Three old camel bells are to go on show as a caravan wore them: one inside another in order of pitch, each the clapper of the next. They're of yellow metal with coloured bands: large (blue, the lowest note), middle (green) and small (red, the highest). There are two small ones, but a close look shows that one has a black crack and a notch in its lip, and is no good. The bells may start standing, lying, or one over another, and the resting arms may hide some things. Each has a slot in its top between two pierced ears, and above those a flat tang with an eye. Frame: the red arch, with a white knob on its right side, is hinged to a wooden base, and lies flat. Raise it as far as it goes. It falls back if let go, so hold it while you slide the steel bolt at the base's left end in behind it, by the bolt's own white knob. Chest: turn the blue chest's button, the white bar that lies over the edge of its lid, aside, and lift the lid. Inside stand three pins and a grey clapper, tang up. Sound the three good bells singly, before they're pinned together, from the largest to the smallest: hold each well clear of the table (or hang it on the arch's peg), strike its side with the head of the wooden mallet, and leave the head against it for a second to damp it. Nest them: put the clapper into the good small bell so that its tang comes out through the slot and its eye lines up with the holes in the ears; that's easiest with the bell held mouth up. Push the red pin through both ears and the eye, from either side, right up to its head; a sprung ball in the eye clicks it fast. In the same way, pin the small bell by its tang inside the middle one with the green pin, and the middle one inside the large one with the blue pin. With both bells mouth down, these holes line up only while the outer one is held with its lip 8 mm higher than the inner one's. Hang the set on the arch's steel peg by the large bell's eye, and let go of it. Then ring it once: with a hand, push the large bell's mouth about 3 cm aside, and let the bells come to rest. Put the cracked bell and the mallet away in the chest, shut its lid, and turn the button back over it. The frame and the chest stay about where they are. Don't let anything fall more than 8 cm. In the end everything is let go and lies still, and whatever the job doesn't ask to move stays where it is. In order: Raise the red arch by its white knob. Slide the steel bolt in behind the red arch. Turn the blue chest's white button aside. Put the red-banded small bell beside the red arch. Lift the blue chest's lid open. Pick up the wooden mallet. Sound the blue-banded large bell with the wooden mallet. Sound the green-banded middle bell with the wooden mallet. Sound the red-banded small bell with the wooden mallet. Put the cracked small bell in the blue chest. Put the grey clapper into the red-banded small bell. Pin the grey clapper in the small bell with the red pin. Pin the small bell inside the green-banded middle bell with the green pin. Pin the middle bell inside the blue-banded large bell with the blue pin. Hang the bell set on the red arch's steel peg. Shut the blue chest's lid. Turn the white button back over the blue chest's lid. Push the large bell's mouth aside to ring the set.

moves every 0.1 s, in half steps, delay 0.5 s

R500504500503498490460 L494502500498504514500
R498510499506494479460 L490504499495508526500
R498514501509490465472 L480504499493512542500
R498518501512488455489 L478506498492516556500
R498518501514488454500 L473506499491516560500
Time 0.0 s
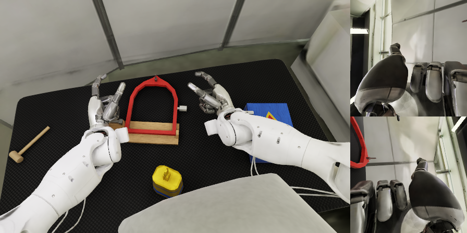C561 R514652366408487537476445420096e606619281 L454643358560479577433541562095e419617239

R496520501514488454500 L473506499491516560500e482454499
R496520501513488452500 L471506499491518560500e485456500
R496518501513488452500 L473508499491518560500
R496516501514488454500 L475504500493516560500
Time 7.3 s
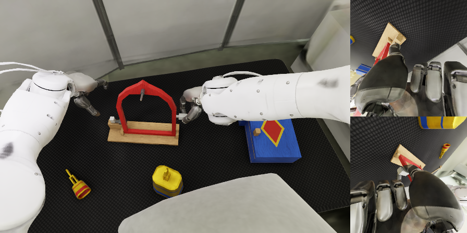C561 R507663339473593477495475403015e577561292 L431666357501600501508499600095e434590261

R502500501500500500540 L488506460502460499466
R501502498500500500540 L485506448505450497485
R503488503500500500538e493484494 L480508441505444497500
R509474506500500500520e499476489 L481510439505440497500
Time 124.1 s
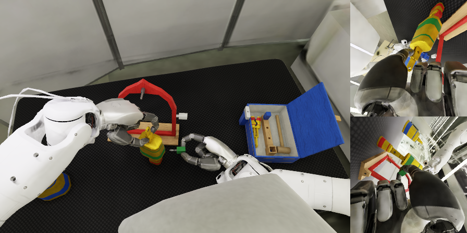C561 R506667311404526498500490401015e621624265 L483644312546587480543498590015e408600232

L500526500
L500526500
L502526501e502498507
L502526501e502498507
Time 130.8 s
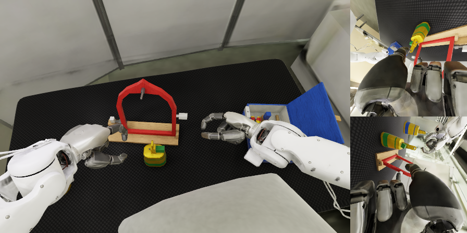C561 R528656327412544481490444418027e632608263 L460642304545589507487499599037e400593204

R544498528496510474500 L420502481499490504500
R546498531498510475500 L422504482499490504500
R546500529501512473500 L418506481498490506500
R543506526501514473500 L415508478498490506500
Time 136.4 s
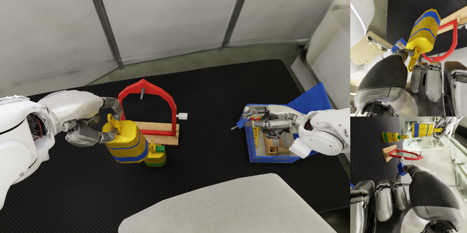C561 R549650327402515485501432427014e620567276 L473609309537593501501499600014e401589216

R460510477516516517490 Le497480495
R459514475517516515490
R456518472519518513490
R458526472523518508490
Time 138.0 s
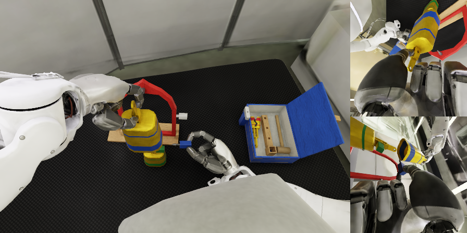C561 R511654311404475509496479402014e618636254 L479608312534594500504499600014e404584226

L518514501
L534526503501500502490
L527552501
Re499516473 L510570501
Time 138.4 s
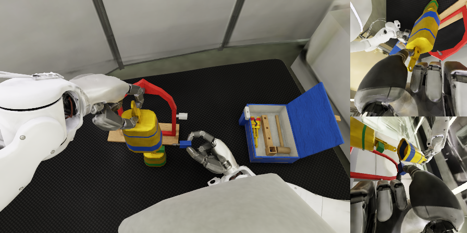C561 R511654311404475509496479402014e618636254 L479608312534594500504499600014e404584226

Re496520468 L502578499
L500576500
L501576498
L501576498
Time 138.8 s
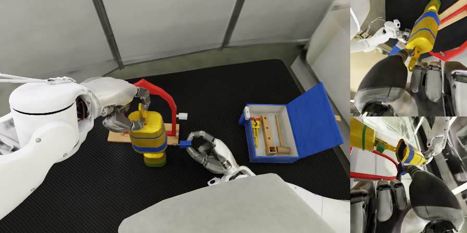C561 R511654311404475509496479402014e618636254 L484613312533594501504498600014e405586228

Re496518468 L500572500
Re495520465 L500566500e503510503
L501548498e501504504
L500530500
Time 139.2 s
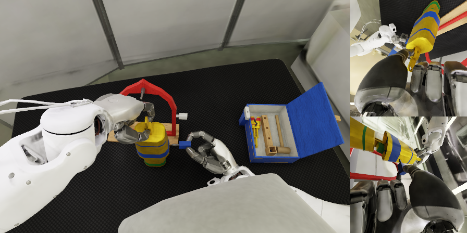C561 R510654311404475509496479402014e618638251 L484628312533594500504498600014e405590228

L502526501
Re493516471 L502526499
R489500501e484520473 L501526498
R477502502 L500524500
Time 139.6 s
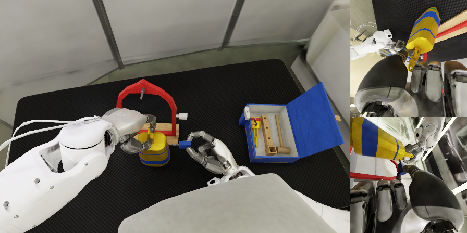C561 R510654311404475509496479402014e617640247 L484643312533594500504498600014e405594228

R464500505499500498490 L500518500
R455502507 L500512500
R465500507 L500506500
R478498505
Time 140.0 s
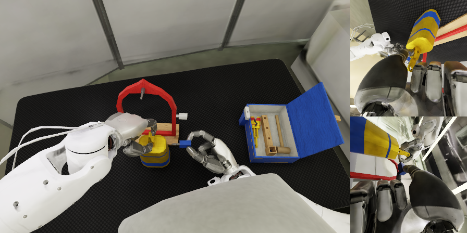C561 R510654311404475509496479402014e615642246 L484649312533594500504498600014e406595228

R491500504e487512486
Re494510484
hold
hold
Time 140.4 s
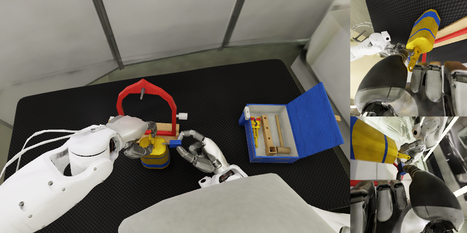C561 R502654312403476509496478402014e611645247 L484652312533594500504498600014e406596228

hold
hold
hold
hold
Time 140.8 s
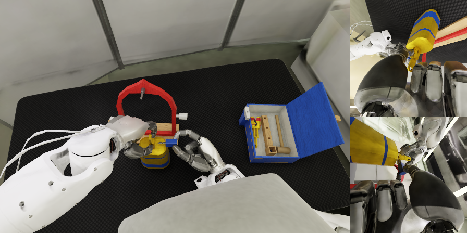C561 R500654312403476509496479402014e608646246 L484652312533594500504498600014e406596228

hold
R497500497 L500498500
R493500496499498498490
R486500496
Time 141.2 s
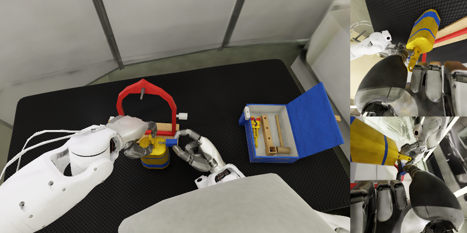C561 R500654313403476509496479402014e608646246 L484652312533594500504498600014e406596228

R485500496
R484500498
R485500500
R487498501e486510492
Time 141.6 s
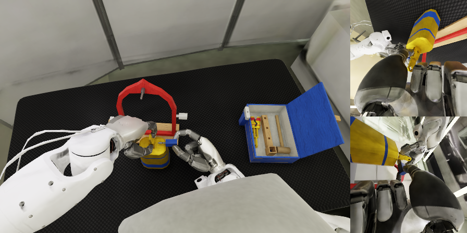C561 R500655312403477509496478403014e608647246 L484652312533594500504498600014e406596228

R492498500e488510489
R496500499
hold
hold
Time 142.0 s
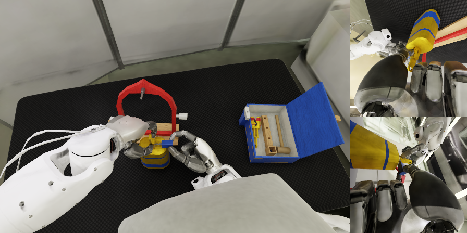C561 R497655312403478509496478403014e606647246 L484652312533594500504498600014e406596228

hold
R496498499
R490498499
R484500500
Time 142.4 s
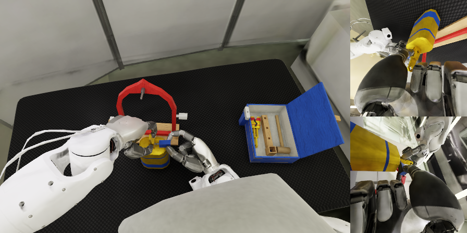C561 R495655312403478509496478403014e604649245 L484651312533594500504498600014e406596228

R479500501
R485498502
R489498501
R496500501
hold
L504498499
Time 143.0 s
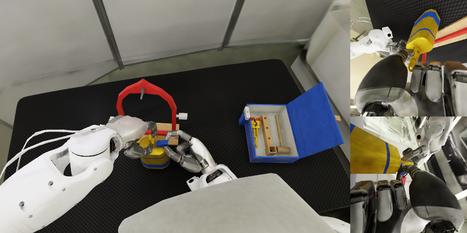C561 R492655312403478509496478403014e603649245 L484651312533594500504498600014e406596228

L504498499
hold
hold
hold
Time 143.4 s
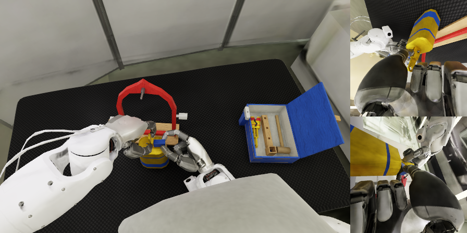C561 R491655312403478509496478403014e601650246 L483652312533595501504498600014e406596228

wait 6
R496498499
R494498498
R494500498
R494500498 L503500497
R494498498 L505500497
R497498497 L505498497
L505498497
L507500498
L507500498
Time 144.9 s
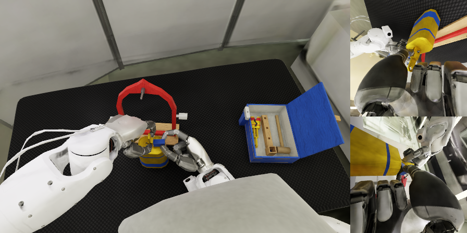C561 R491655312403478509496478403014e601650246 L483651313532595501503498600014e406596228

L507498498
L507498498
L505500497
L505500497
L507498498
L507498498
L507500498
L507500498
R497500497502498501540 L505498497
R497500497502498501540 L505498497
R499498498500500500540 L505500497
R500498500500500500540
R500502500500500500539
R500502500500500500520
R500498500500500500506
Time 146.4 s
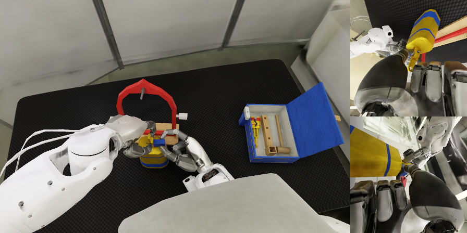C561 R490655312403477508497479402044e600650246 L484651312533594500505498600014e406596228

hold
hold
hold
hold
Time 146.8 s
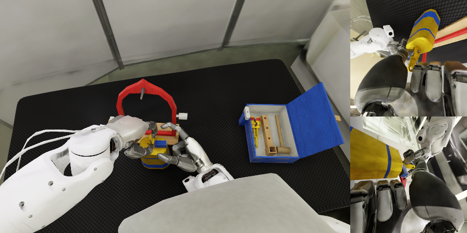C561 R490655312403477509496479402091e600650246 L484651312533594500504498600014e406596228

hold
R520500501
R541500500
R572498502501500496500
R595494506500500492500
R610488521499500479500 L501494498502506501490
R616480532500502469500 L499490498502512501490
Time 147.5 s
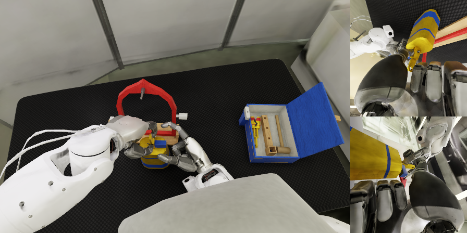C561 R492655312403478509496478402091e603648246 L484651312533594500504498600014e406596228

R620472538500502467500 L497492497500522500490
R619468535500502467500 L497496497500532500490
R618466533500502467500 L499498498500534500490
R616464532500500467500 L501498498501532498490
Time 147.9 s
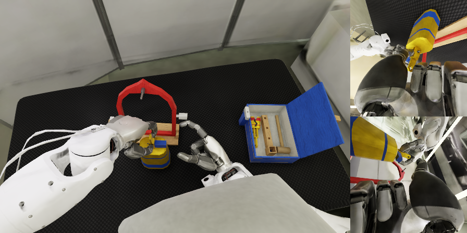C561 R511653314402485509495478403091e618639244 L484651312533594500506498600014e406596229

R617462535500500467500 L500498500501532498490
R615460534500502467500 L500498500500534500490
R616460532501500465500 L500502500500530500490
R615462534500500467500 L500508500500526500490
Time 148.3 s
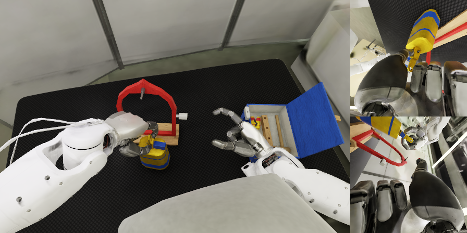C561 R536646322401509511488480403091e636615245 L483650311532594494527497596014e406594230

R617464535500502467500 L501508498500518500490
R617466535500502467500e492430477 L502506499500510500490
R618472537500502467500e496462474 L500504500
R618476537500502467500
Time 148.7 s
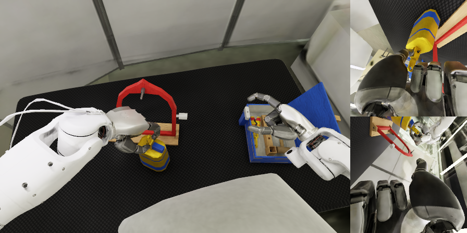C561 R561637330406533512482484403091e643585246 L483650311530594486549497587014e408594234

R619490535500500467500
R618498537500500467500
R615512534498502468500e510530501
R617520535498502468500e514550504 Le499488502
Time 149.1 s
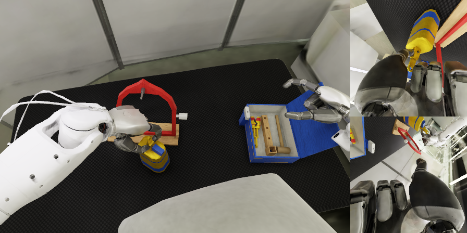C561 R583632336416552513478488403091e641567244 L483652311529594483557497582014e410593236

R607530534499502471500 Le501486502
R602538531501502473500
R573534521499502481500
R543522511499500489500
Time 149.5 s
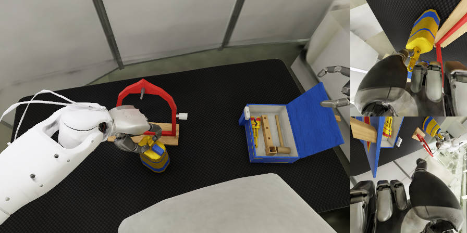C561 R612631345435574513475495403091e641566244 L483652311529594483557497582014e410593237

R519510505
R500504500
hold
hold
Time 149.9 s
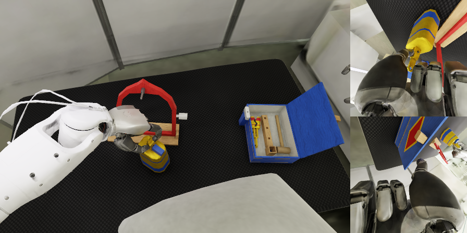C561 R632637351450585514472500404091e643575246 L483652311529594483557497582014e410592237

hold
hold
L500500500500500500523
L500500500500500500523
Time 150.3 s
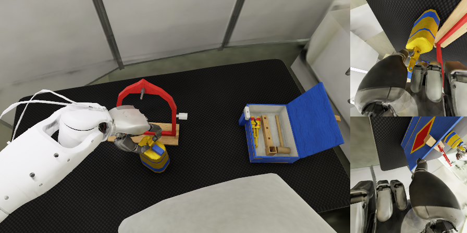C561 R636639353453587514472500404091e643580247 L483652311529594483557497582014e410592237

L500500500500500500516
hold
hold
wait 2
L500492500507498512500
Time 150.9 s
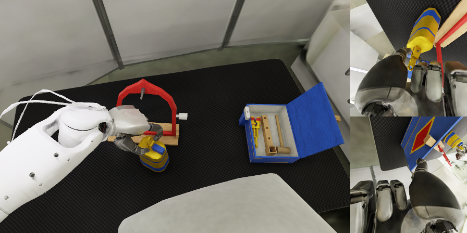C561 R636639353453587514472500404091e643580247 L483652311529594483557497582031e410592237

L502486501513496522500
L500480500521492537500
L499478502526490550500
L501486502528490553500
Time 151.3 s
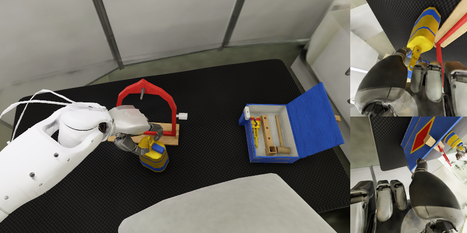C561 R636639353453587514472500404091e643580247 L483652311529594483557497582032e410591237

L504496501529492553500
L502500499528492551500
L504498499527492548500
L504498501518494534500
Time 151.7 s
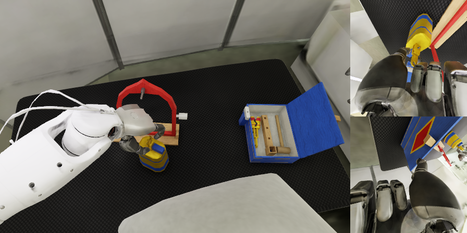C561 R636639353453587514472500404091e643580247 L483648311502600499552500585032e410587238

L504500501511498520500e521484524
L500502500506498510500e511482513
hold
hold
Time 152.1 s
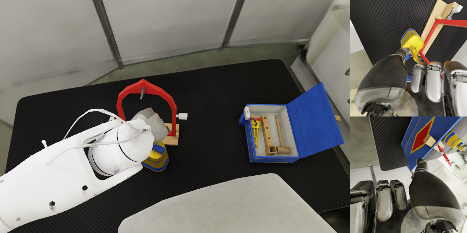C561 R636639353453587514472500404091e643580247 L484648311464591518546500589032e414584243

hold
hold
L496500499498502501500
L494500498
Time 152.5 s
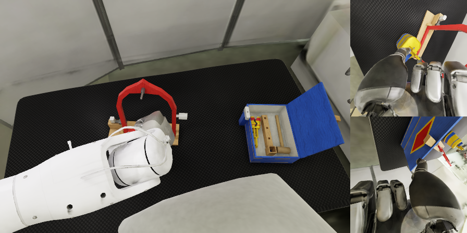C561 R636639353453587514472500404091e643580247 L484648312455587522545500589032e417582247

L496500501
L496500499500502500500
Le501482498
Le502484501
hold
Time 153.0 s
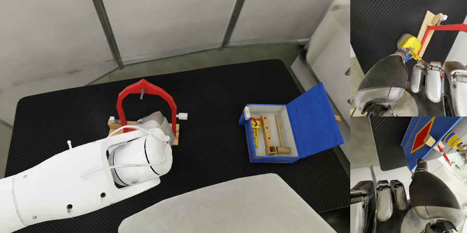C561 R636639353453587514472500404091e643580247 L484648311455587522546501589032e417581247

hold
hold
hold
hold
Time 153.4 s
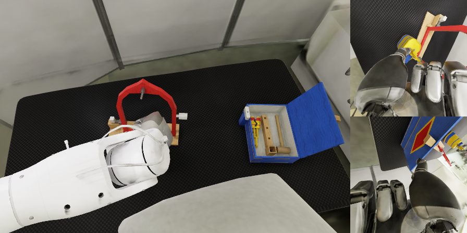C561 R636639353453587514472500404091e643580247 L483648311455587522546501589032e417580247

hold
hold
R494514500 L500500500500500500466
R485526502 L500500500500500500466
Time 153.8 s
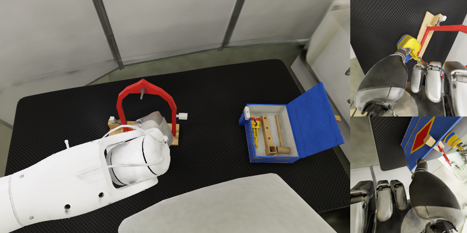C561 R636639353453587514472500404091e643580247 L483648311455587522546501589032e417580247

R474544504 L500500500500500500488
R464558505 L500500500500500500488
R458540501 L500500500500500500488e503486503
R456514501 Le505482503
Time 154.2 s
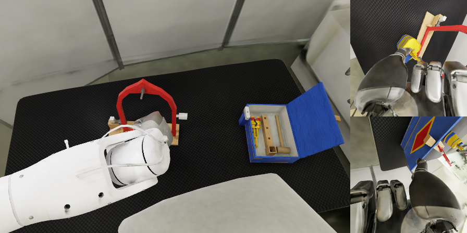C561 R635640353452587514473500404091e643582247 L483648311455587522546501589015e417579247

R439494503 L501478502
R421484500 L500460500
R415490501 L495460503500524500490
R413500502 L492466506500546500490
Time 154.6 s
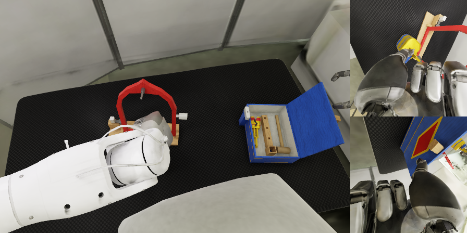C561 R627649353452587513473500404091e643587247 L483648311455587522546501589016e417579247

R415516501 L488482513500554500490
R419528502 L489496520500558500490
R423542501 L489496528500560500490
R425550501e480568511 L489492534502560499490e511464499
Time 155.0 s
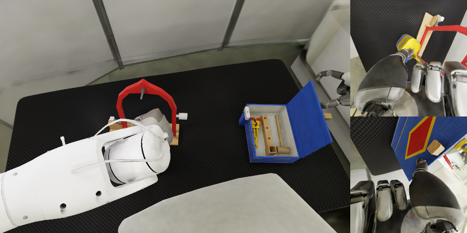C561 R612647353453587514473500404091e643587247 L484643311458587525554502584016e416574245

R436562500e478558513 L487486540504558499490e520462509
R446566502 L487480548504558499490
R460566502 L484476552504554499490
R473562501 L484472554506550500490e538478535
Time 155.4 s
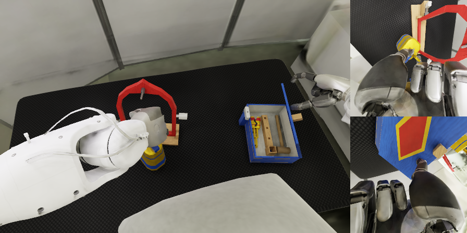C561 R594653354453587514473500404092e642600248 L481640315473587540585502553016e414568240

R485546500 L489476541504536499490e540470529
R492532500 L495478526502522501490
R496520501 L499488512502510501490
R496514501 L501492504
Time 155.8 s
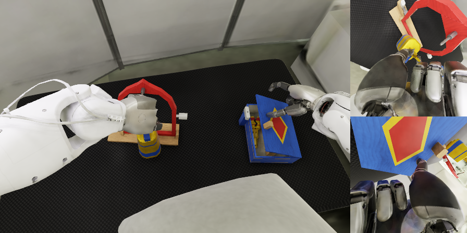C561 R582667354453587513473500404092e637612250 L477637324493586550599501512016e418564243

R499506502 L501494502e518472503
L501494502e518472503
L499490502
L498492501
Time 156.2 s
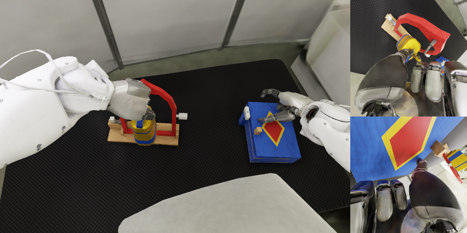C561 R580675353452587514473500404092e634618250 L476634331502585552600501494016e423561247

L499496502
hold
hold
hold
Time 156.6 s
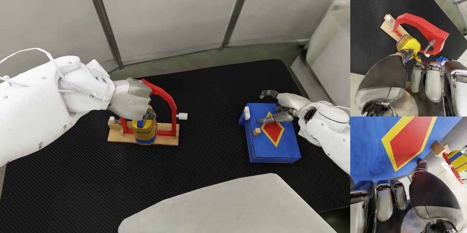C561 R580676354452587514473500404092e634619251 L476634331503585553600501493016e425559248

hold
hold
hold
L501500504
